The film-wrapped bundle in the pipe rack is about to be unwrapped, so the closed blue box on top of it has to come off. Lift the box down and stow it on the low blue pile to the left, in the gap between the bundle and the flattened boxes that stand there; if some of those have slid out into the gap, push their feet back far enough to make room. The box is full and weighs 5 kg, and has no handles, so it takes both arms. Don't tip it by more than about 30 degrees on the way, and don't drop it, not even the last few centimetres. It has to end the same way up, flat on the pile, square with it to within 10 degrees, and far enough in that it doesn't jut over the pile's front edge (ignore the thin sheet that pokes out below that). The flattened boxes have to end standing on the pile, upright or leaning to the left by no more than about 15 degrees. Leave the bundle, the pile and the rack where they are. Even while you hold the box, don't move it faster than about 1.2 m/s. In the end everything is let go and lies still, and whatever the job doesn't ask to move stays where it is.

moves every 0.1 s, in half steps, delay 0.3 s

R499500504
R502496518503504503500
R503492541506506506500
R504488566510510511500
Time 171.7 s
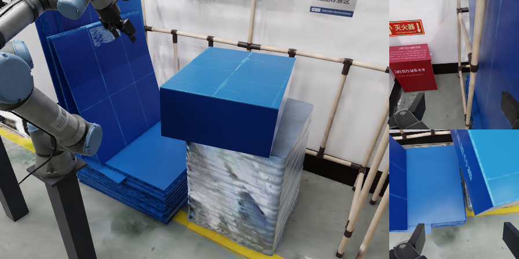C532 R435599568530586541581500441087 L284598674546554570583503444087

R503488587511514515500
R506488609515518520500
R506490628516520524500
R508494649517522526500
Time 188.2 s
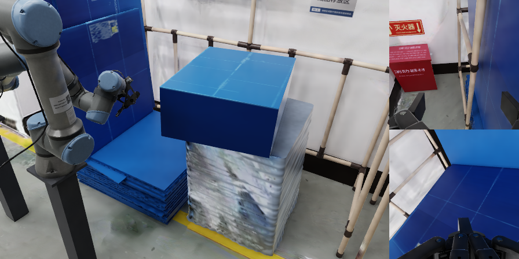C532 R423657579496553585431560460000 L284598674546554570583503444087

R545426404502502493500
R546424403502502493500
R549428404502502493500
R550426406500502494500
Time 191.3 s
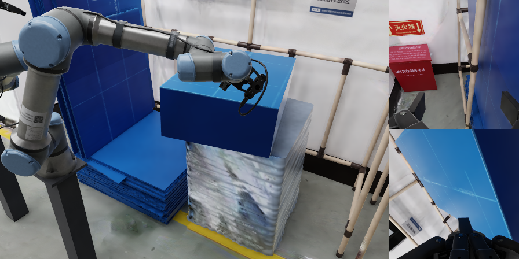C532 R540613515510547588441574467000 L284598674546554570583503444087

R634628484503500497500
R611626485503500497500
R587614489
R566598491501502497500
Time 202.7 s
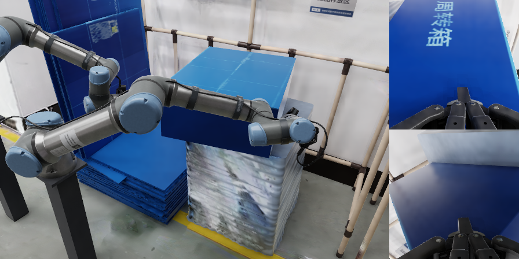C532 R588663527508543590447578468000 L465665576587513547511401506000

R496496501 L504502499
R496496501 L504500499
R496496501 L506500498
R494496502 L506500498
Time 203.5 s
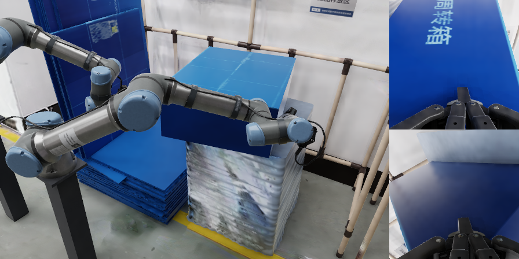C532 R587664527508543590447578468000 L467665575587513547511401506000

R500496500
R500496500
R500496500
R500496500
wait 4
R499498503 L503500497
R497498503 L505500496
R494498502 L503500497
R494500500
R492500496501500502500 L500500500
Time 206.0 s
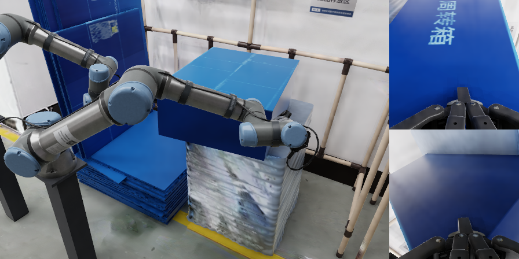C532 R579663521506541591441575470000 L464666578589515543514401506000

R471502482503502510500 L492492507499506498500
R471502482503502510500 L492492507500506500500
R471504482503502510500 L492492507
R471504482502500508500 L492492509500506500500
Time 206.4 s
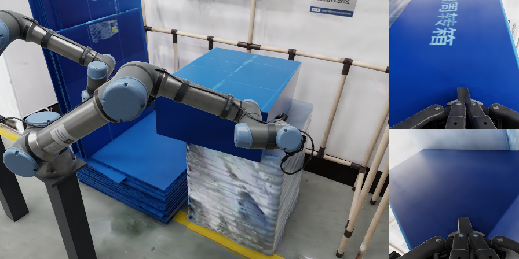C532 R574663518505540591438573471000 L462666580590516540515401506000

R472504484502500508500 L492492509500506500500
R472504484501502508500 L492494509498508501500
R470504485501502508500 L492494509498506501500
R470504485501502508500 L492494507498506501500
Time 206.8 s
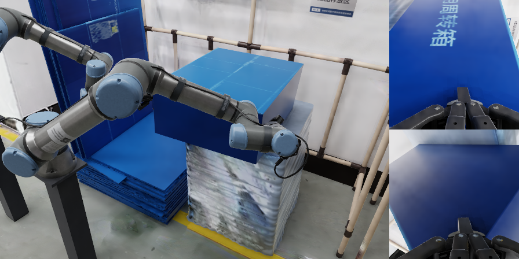C532 R569663515504539592434570473000 L460666582591517537516401506000

R470504485502502508500 L494492506500506500500
R470504486502502508500 L494492506500506500500
R468504487502502508500 L494492508500508500500
R468504487502500508500 L492492509500506500500
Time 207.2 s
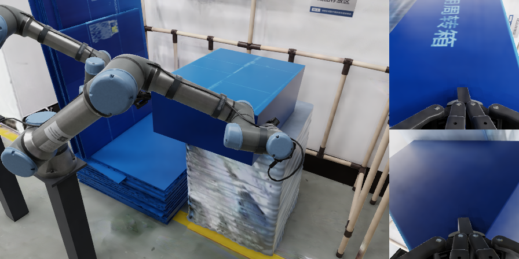C532 R564663512503539592431567474000 L458666584592518534517402506000

R468504487501500510500 L494492506500506500500
R470504486501500510500 L494492506500506500500
R468504487501502508500 L494492508500508500500
R467504488502502508500 L494492508500508500500
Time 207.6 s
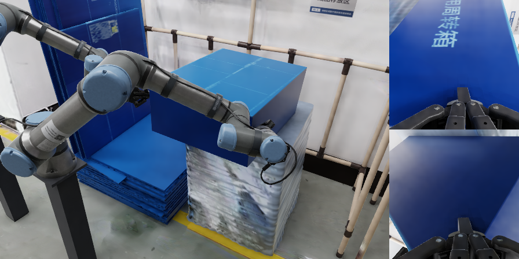C532 R559663509503538593428565476000 L457666586593520531519402506000

R468504487502502508500 L494492508499506498500
R468504487503500510500 L494492506497506499500
R468504487501500508500 L494492506498506501500
R467504488501502508500 L494494508500506500500
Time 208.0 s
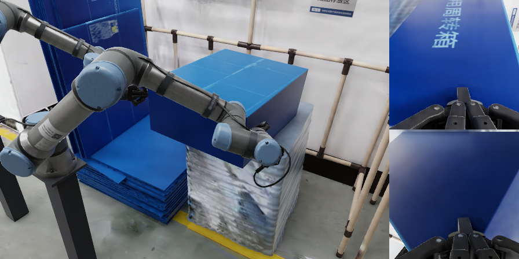C532 R553663507502537593424561477000 L455666588594520528520402505000

R467504490501502508500 L494494508500506500500
R468506491501502510500 L494494508500506500500
R468506491501500510500 L494492506500508500500
R465506490501500508500 L494492508500508500500
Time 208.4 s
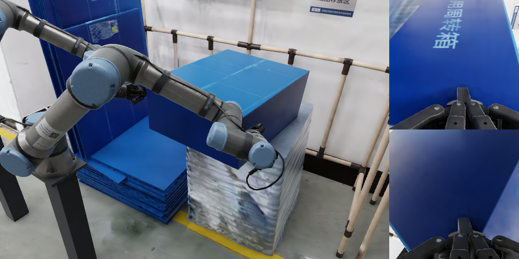C532 R548663505501536593421558478000 L454666591594521525521402505000

R465504490502500508500 L494492506500508500500
R465504490502502508500 L496492508
R466504492501502510500 L496494506500506500500
R466504492501500508500 L496494508500506500500
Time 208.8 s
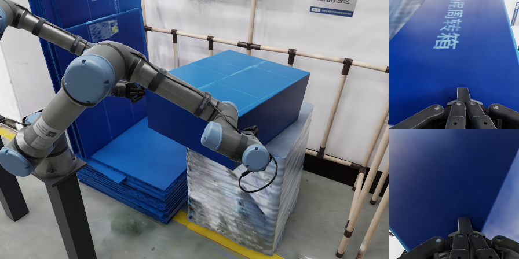C532 R542664503499535594419554479000 L452666593595522522522402505000

R467504494501500508500 L494494506500508500500
R467504494501500508500 L496494506500508500500
R465506495501502510500 L496494508498508501500
R464506493501500510500 L496494508499506503500
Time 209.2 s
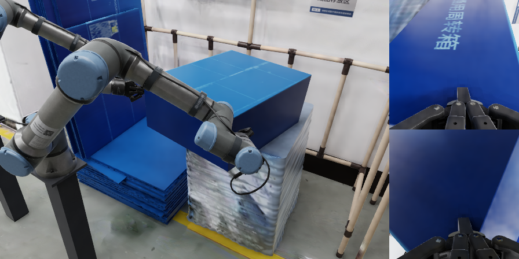C532 R537664501499534594416551480000 L451666595595523519523403504000

R465506495502500508500 L494494506501506502500
R465506495501500508500 L496494506501506502500
R465506495501502510500 L496494506500508500500
R463506495501500510500 L496494508500508500500
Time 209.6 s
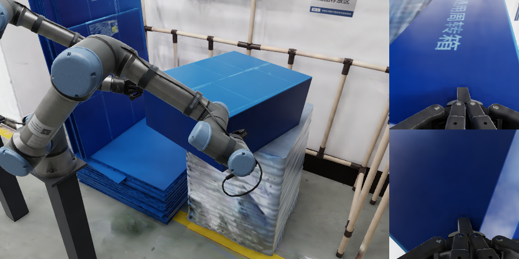C532 R531664500498533594414547481000 L450666598596525516524403504000

R465506497501500510500 L496494506500508500500
R465504497501500508500 L496494508500506500500
R463506497501500510500 L496494506500506500500
R463506497501500510500 L496494506500506500500
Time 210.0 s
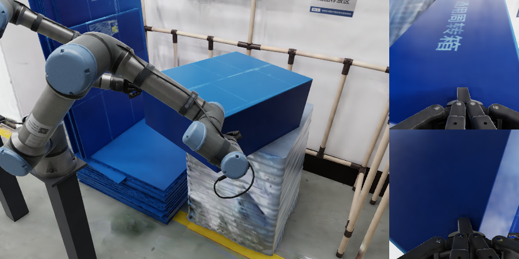C532 R525664499497532595411543482000 L449666600596525513525403503000

R463506497501500508500 L496494506500508500500
R463506497501500508500 L497494505499508503500
R461506498501500508500 L498494507501508502500
R464504499501500510500 L498496507501506502500
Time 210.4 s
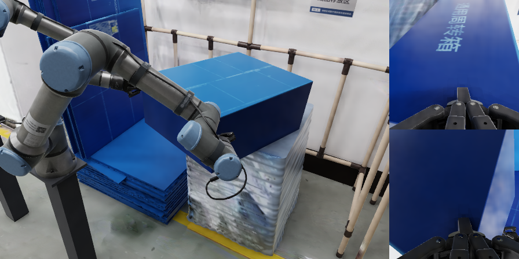C532 R520664498496531595409539483000 L448666603596526510526403503000

R464504499501500510500 L497496505500506500500
R464504499501500510500 L497496505498508501500
R462506500501500508500 L497496505498508501500
R462506500501500508500 L498494507500508500500
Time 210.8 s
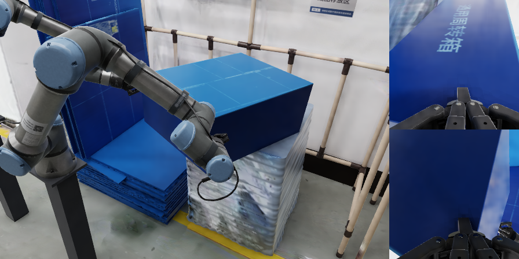C532 R514664498495531595408535484000 L448666606596527507527404502000

R465506501501500510500 L497496505500506500500
R465504501501500510500 L497496505501508502500
R463504502499500511500 L497496505501508502500
R461504502499500509500 L498496507501508502500
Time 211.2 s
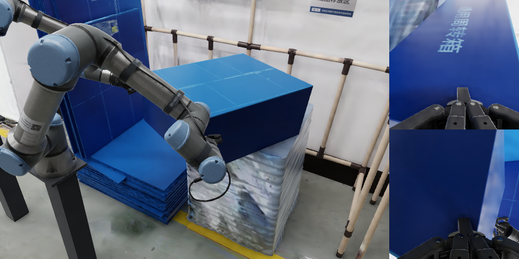C532 R508664497494530595406531484000 L447666608596528504528404501000

R463506502501500508500 L500496506500508500500
R465506503501500508500 L499498504500508500500
R463506503501500510500 L499498504500508500500
R461504504501500510500 L498498507499506503500
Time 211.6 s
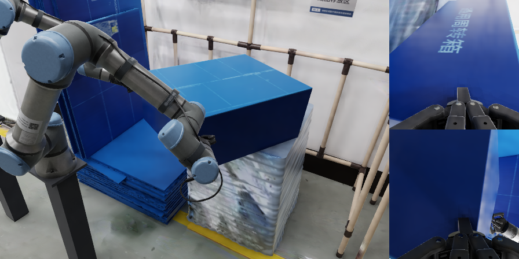C532 R502664497493529595405526485000 L446665611596529501529404500000

R463504503501500510500 L499498504499506503500
R463504503501500510500 L499500504501508502500
R463504503501500510500 L499500504500508500500
R461504504501500510500 L500500506501508502500
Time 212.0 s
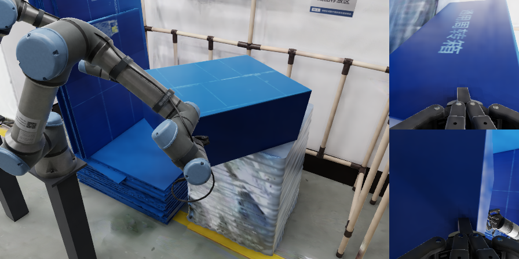C532 R496664498492528596403521485000 L446665614595530498530405499000

R464504505501500508500 L499500504499508503500
R464504505501500508500 L499500504501508502500
R465504507501500508500 L499500504498508501500
R465504507501500510500 L499500504499506503500
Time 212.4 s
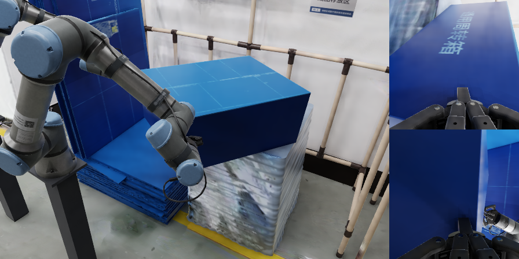C532 R490665498491527596402516486000 L446665616595531495531405498000

R465504507499500511500 L499500504499508503500
R474504504500498506500
R476504504500498506500 L499500498500506500500
R478504505 L501500497
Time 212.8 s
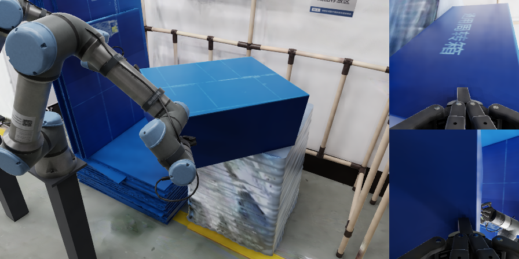C532 R485665499490526596402512487000 L446665619594532492532405497000

R475504506501500508500 L500500500500506500500
R475504506500500506500 L500502500499506503500
R477504505501500508500 L499502498499506503500
R478504505 L499502496
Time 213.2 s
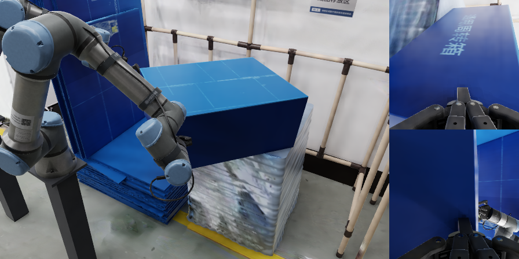C532 R481665499489526596401509486000 L446665621594533491532405496000

R484504503 L498502494
R484504503499500504500 L500502494500506500500
R485504505 L500500494500506500500
R483504506 L501500496
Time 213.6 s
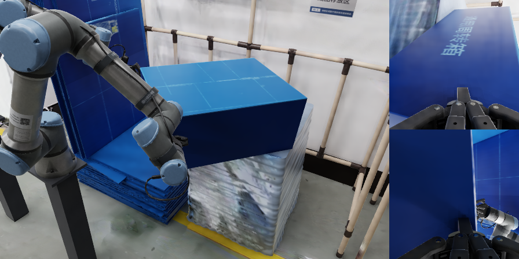C532 R478665500488525596401506486000 L446665622594533489533406496000

R485504505501500504500 L498502494
R487502504 L500502494
R489502504 L499502492499504503500
R489502504501498504500 L499502492
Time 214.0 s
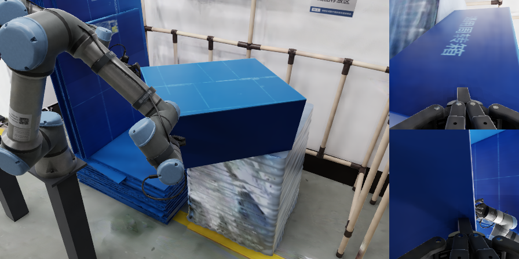C532 R476665501488526596401505487000 L446665623593533488533406495000

R490504503 L499502492
R490504503 L499502492
R490504503499500503500 L499502492498504501500
R490504503 L499502492
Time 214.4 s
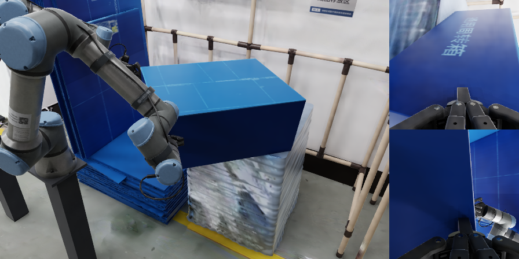C532 R474665501488525596401503487000 L446665624593534487534406495000

R490504503 L499502492
R491504505501500504500 L499502492
R491502505 L499502492500504500500
R491502505 L499502492
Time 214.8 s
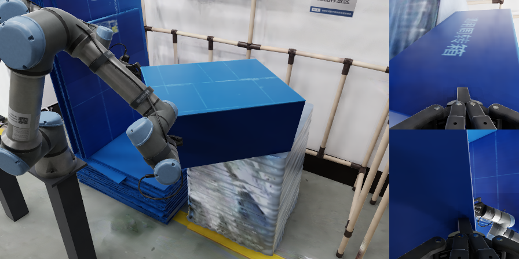C532 R473665501488525596401502487000 L446665624593534487534406495000

R490502503 L499502492
R490504503 L499502492
R490504503499498504500 L499502492498504501500
R492502502 L499502490
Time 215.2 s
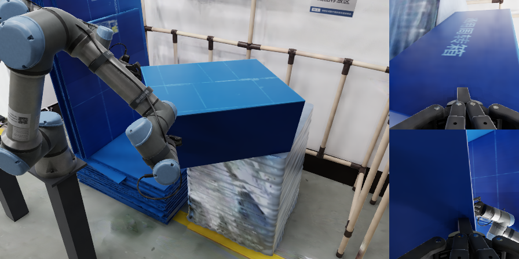C532 R472665501488525596401502487000 L446665625593534486534406494000

R494502502 L499502490
R497502503 L498502488
R497502503 L498502488
R497502503 L498502488
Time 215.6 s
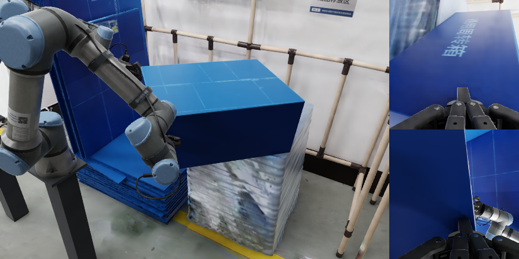C532 R471665502487525596401500486000 L446665625593534486534406495000

R497502503 L498502488
R497502503 L498502488
R497502503 L498502488
R497502503 L498502488
R502506493 L497504499
R506510486500496500500 L497508511498500501500
R505510484 L497510516
R506510481500496500500 L498510526500496500500
R506510479501496502500 L497508528502494499500
R508510479 L498506526
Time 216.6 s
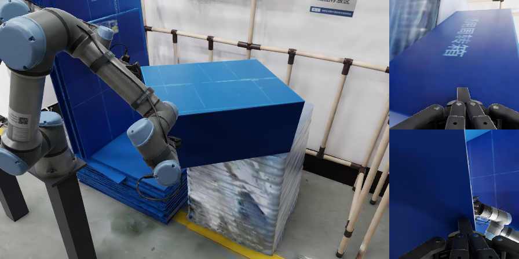C532 R472666500486525596401500485000 L446666626593534485534406495000

R510514491500498500540 L511504520498492501536
R515516500500498500540 L522496516496490499536
R520518504500498500540 L532494513495488497534
R521518506501498502540 L531494511494488496522
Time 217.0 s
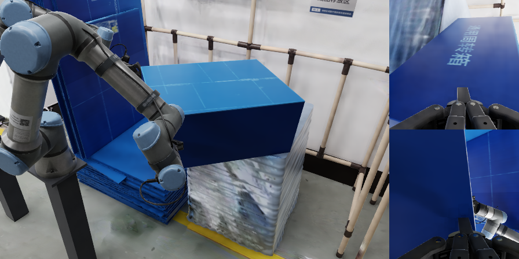C532 R473667497483524595402500483000 L445667630593534488534406496000

R521518506499500503540 L532494513494488496509
R521518506499500503540 L530494514494488496500
R516514503500500500534 L522496510497492497500
R516516503500498500521 L524502509495492497500
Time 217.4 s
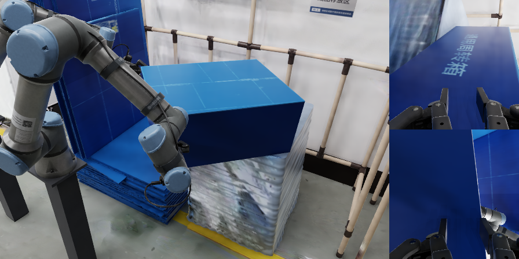C532 R476669498482525595402500482046 L450666633594532494533405501035

R518518505500498500508 L526506510495492497500
R521520506 L532508513492488496500
R521522506 L529508512492488496500
R521520506498498501500 L529508512492488494500
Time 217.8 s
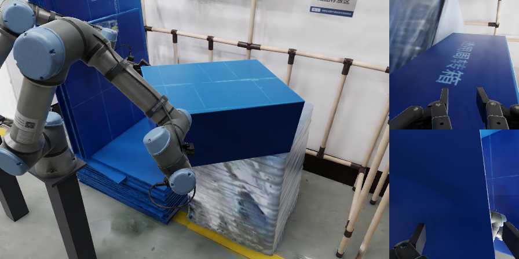C532 R480672498482525595402500481087 L455666634595530498531405506035

R521520506 L529508512494490496500
R518520505 L527512512494490494500
R520520504 L525514513492490496500
R521520506498498501500 L525518513492490494500
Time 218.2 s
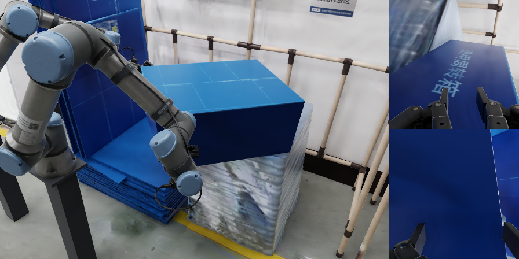C532 R483675500481526595402499480087 L460667637596528504527405513035

R521520506 L525518513492490494500
R521522506 L525518513492490494500
R520520504 L523516513492490494500
R521520506500498500500 L523518513492490494500
